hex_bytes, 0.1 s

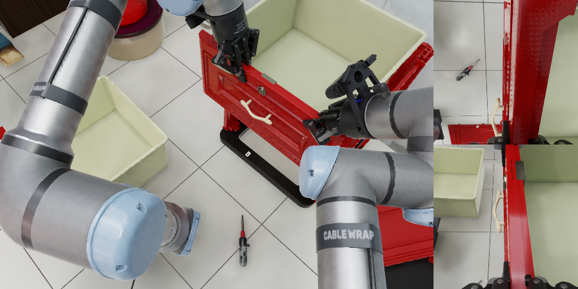R 198 589 402, -42 78 47, 71 -4 70, 15. L 64 592 533, 29 93 -21, 67 -4 74, 15. Camera 1119, 0 86 51, 100 0 0

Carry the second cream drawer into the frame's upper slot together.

7D581E837800800800FFE81A821845800800800FFE
